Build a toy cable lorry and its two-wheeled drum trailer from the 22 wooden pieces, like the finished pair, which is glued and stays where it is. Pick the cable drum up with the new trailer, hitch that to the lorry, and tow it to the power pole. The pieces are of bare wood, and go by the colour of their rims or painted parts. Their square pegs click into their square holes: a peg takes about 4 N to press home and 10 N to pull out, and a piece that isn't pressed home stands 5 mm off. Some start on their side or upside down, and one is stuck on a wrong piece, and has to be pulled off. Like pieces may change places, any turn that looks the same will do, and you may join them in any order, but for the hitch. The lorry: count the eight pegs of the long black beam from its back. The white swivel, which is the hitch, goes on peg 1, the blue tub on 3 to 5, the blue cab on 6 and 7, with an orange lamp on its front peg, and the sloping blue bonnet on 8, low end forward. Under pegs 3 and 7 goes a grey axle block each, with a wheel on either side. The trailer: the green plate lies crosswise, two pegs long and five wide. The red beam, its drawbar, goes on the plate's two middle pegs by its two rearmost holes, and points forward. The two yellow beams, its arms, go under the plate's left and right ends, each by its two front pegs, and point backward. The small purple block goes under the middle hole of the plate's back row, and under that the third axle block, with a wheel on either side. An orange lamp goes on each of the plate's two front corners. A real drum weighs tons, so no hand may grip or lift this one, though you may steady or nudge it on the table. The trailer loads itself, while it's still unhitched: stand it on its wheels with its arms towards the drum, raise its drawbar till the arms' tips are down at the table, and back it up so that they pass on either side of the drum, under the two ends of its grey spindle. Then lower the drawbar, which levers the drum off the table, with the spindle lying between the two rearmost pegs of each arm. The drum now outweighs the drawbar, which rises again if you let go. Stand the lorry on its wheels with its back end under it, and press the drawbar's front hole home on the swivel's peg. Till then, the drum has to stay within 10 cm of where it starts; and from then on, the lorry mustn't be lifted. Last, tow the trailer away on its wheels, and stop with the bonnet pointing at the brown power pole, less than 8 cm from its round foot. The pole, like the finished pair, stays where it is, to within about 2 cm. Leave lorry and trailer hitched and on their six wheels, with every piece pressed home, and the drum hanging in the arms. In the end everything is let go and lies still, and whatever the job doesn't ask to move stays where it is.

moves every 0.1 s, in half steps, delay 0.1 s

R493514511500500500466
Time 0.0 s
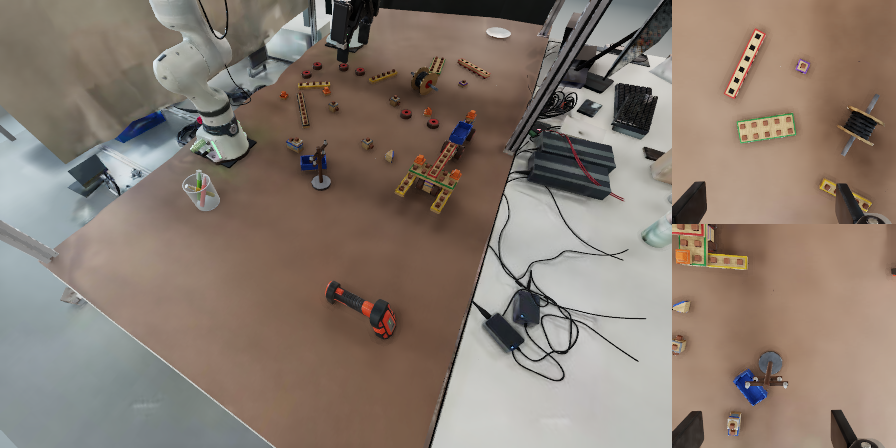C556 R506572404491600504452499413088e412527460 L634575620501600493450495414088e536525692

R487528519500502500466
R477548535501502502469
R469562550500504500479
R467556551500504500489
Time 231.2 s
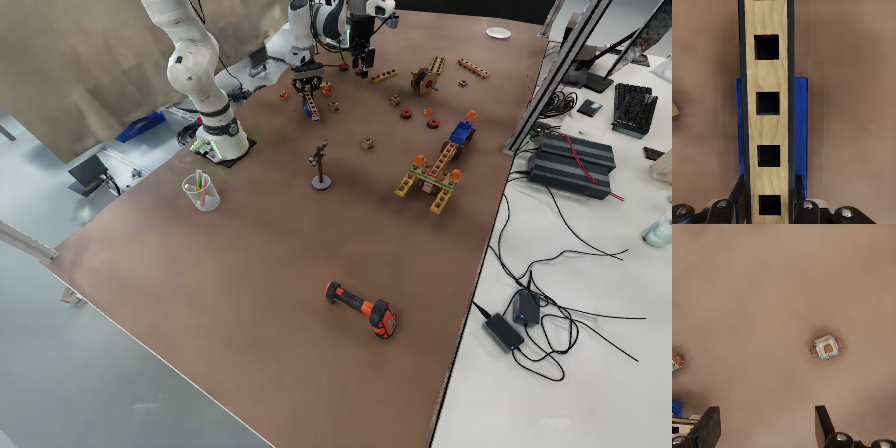C556 R517628495500600500540500408069e404524477 L464682547499600499404499471032e513555638

L504510502
L504510502
L504512502
L504512502
L504512502
L504512502
L504512502
L504512502
L504512502
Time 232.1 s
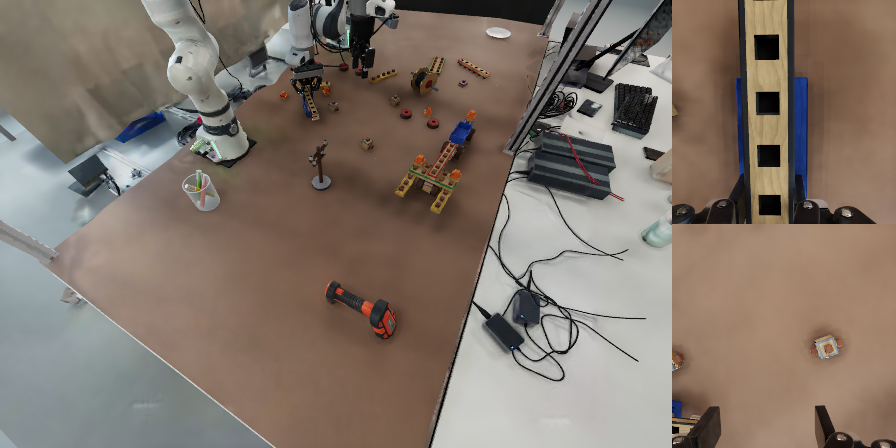C556 R517628495500600500540500408069e404524477 L464682547500600499404499472032e513555638

L504512502
L505512503
L505512503
R502506496501504502485 L501506502
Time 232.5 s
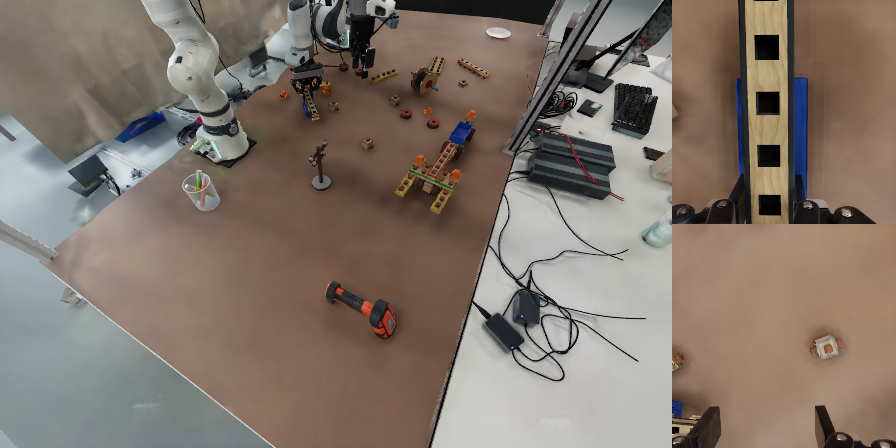C556 R517628495500600500540500408069e404524477 L464682547500600499404500472032e513555638

R504514492504510505485 L500500500500500500490
R508526485508520509489
R513536481513528513500
R518548477515540518500 L500500500500500500516
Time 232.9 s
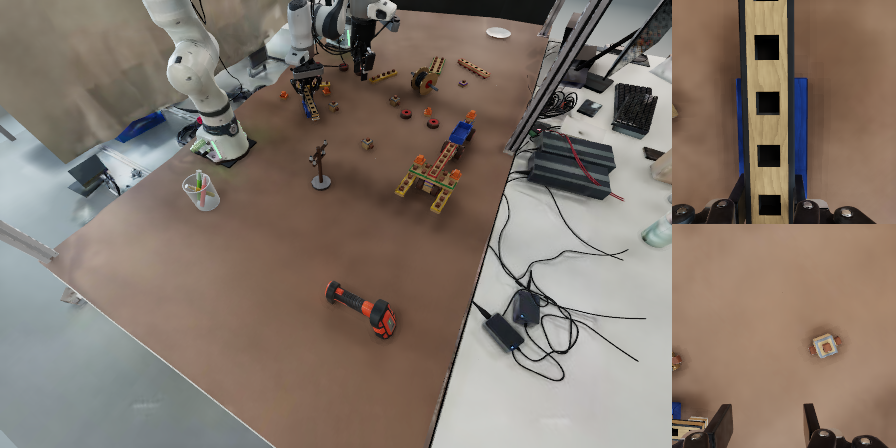C556 R518630494499600502537502407054e406524477 L464682547500600499404500472032e513555638

R519556473518546521500 L500500500500500500516
R521560472518550524500 L500500500500500500516
R524562472516550526500 L501498502500500500509
R525560474515552527500 L501480502
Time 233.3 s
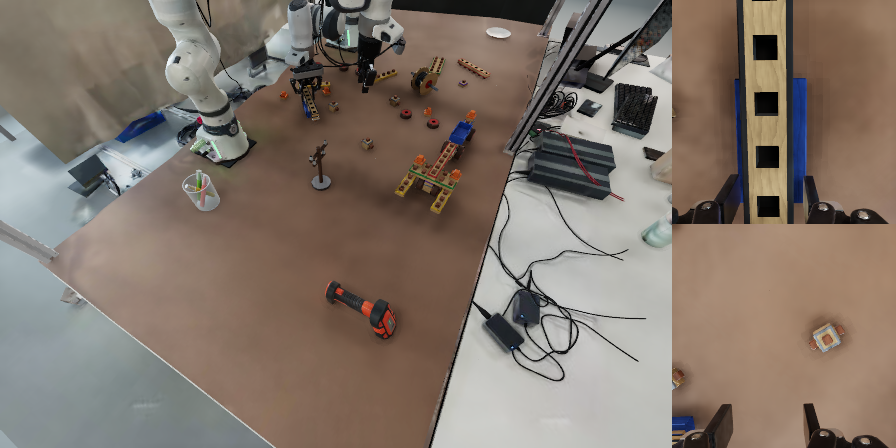C556 R520638489491599511518512402054e415527475 L464683546500600498404499472048e513555638

R526560475514552530500 L501460502
R526558475513550531500 L520438499499500498526
R526556475511550532500 L540418495499500498526
R523540486506538523500 L540426501502500499524
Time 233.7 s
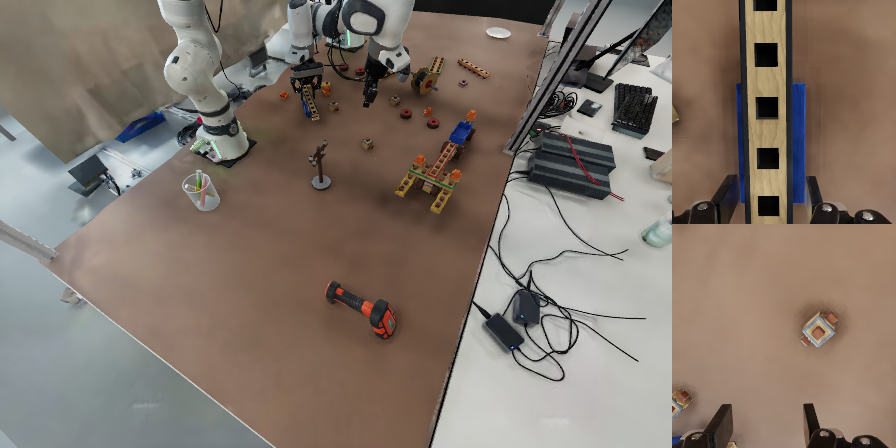C556 R523648483480596522490520403054e427532472 L464679544500600496404499471060e513554639

R521534490505532522500 L564446504503502497515
R518528493504530520500 L579468507504502499507
R516528492505532522500 L592484507506502501500
R512520493504528517500 L574488511506502501500
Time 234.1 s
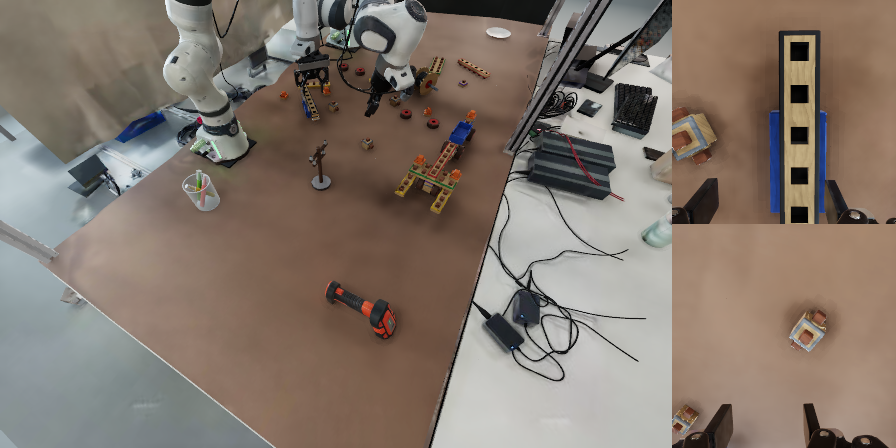C556 R526653480475593526477521405054e434537470 L472673541501600494404499472075e516551641

R512524490504528520500 L576488507
R514528488502528522500 L576488504501504502500
R515530487504530523500 L582486499
R515524493503526519500 L567486502
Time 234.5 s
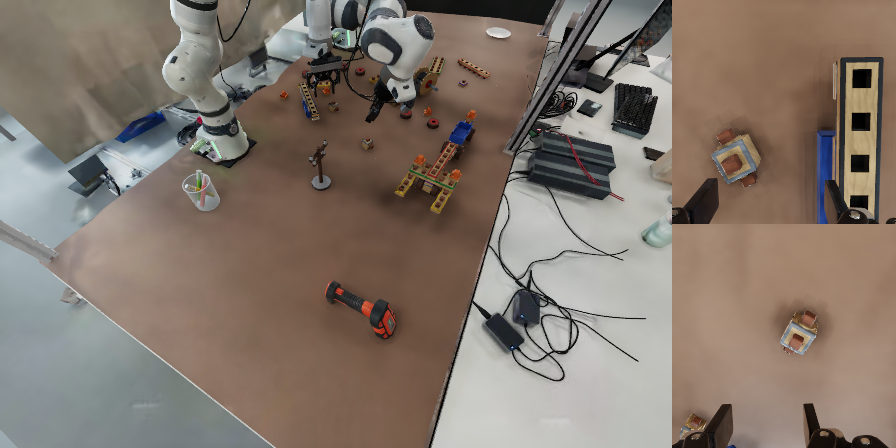C556 R527657478471591531465521408054e440541468 L485674539502600494404500472075e520551641

R515528490502526522500 L571484501
R515528490502528524500 L574486498500502503500
R517530489502530524500 L581486495497502503500
R516524492501526520500 L564486499
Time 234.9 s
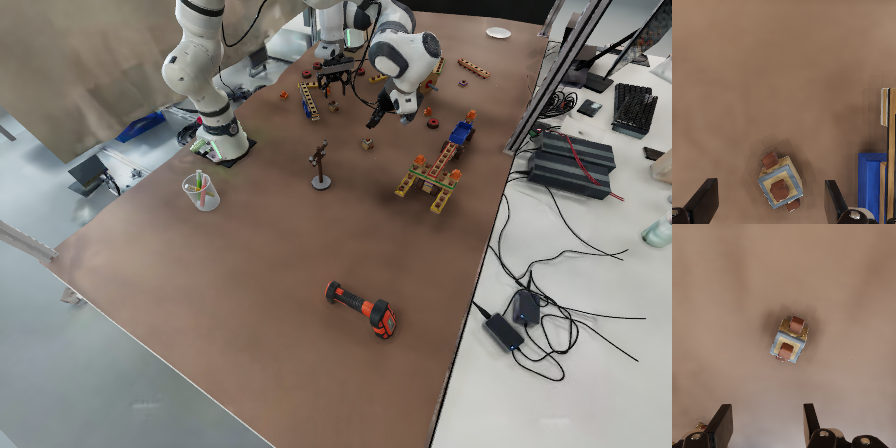C556 R528662475467587536454519413054e446546465 L496674536503600493404501472075e524551642

R515526490500526521500 L567486499
R515528490499526524500 L571486498
R518530487501528526500 L581486495500504503500
R516524492500524521500 L564486496
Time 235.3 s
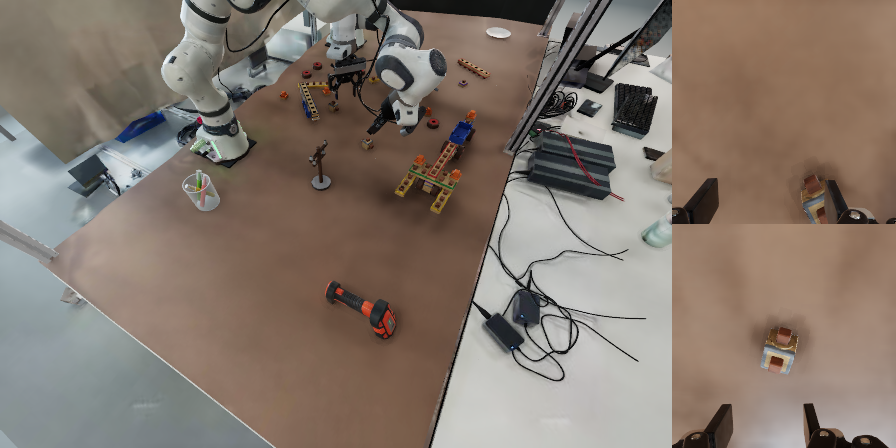C556 R530666473463584540444515418054e451552463 L508674534503600492404501473075e528551642

R518524490500524521500 L568486490498502504500
R516524492499524524500 L568488488
R516524492499524524500 L577488483497502503500
R516518494498520520500 L561488486
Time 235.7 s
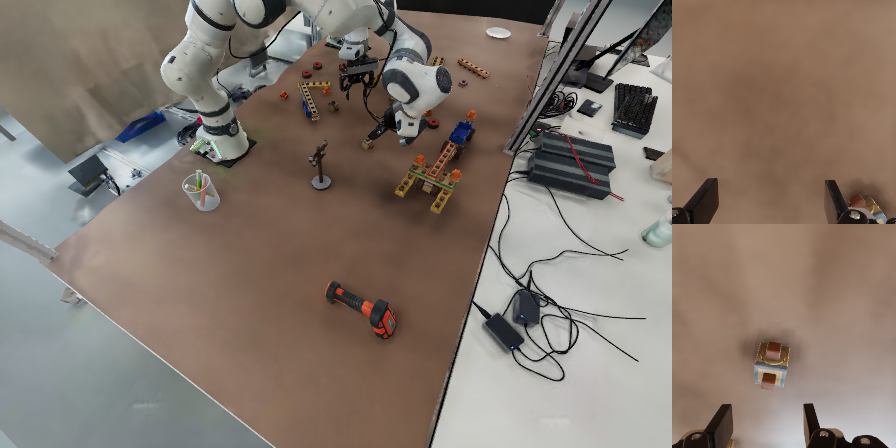C556 R531671470459580545436510424054e456559460 L519674533504599490404501473075e531551643

R515518496497518518500 L566490482
R512516498497518518500 L569494479
R512516498498518520500 L578496474498502504500
R508512501497514515500 L559498477499502506500
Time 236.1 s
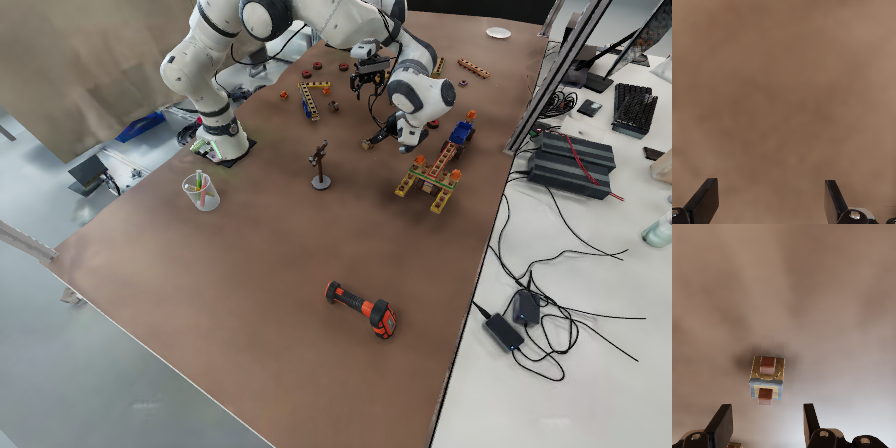C556 R533674468457577547431506428054e459565458 L531673531505599488404502473075e535551643

R507514505497512513500 L563500476498502507500
R502514509498510510500 L565502472498502507500
R497512515496510508500 L577502467498502507500
R496506514496508508500 L561500473498502507500
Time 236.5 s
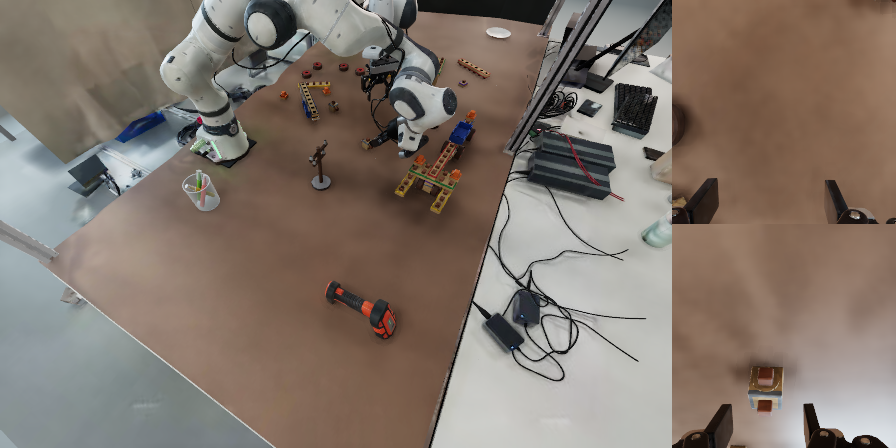C556 R533677468456575549428503430054e461569457 L542673528506599487403502474075e538553643

R497502513495508507500 L564502470498502507500
R499498511497508505500 L567502470498502507500
R501498510497506505500 L577500467498502507500
R501498510497506505500 L561500473499502506500
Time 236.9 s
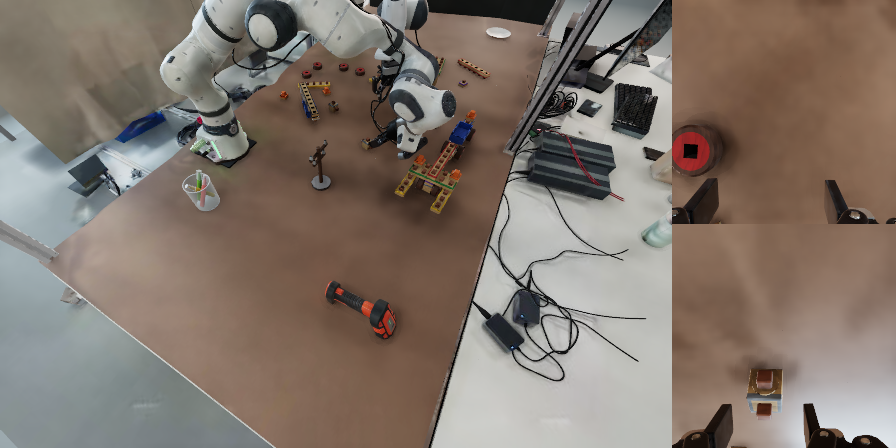C556 R533678468455574550428503431054e461570457 L553673525506599485403502474075e542556642

R501498510497506505500 L565500472499502506500
R499498508497506505500 L568502472499502506500
R498498507495502504500 L577500470499502506500
R498500504 L562500477501502507500
